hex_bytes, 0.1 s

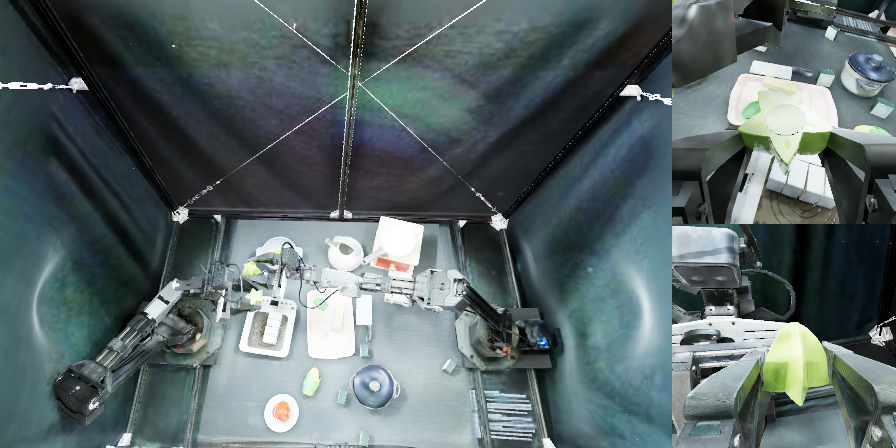R -208 1001 360, -99 -1 11, 11 9 99, 39. L -188 1067 293, 92 40 -1, 8 -19 -98, 37. Camera 1259, 3 89 45, 100 -3 0

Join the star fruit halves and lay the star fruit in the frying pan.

82C7C57F083C84B83290981D7F97F380080080097F
